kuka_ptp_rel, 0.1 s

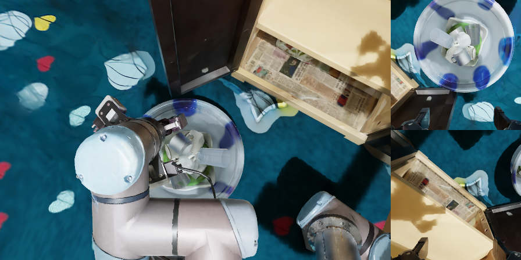R joints 45 -126 110 -93 -70 -42, 376 -274 622, 47 3 -88, -2 100 3, 88. L joints 80 -122 124 -114 -92 -21, 376 285 509, 37 -9 -92, -17 97 -17, 87. Camera 209 219 1101, 24 -4 -97, -14 -99 0

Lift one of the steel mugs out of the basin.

L: PTP_REL {A1 2.10, A2 3.65, A3 2.23, A4 -4.14, A5 -2.87, A6 -1.36}
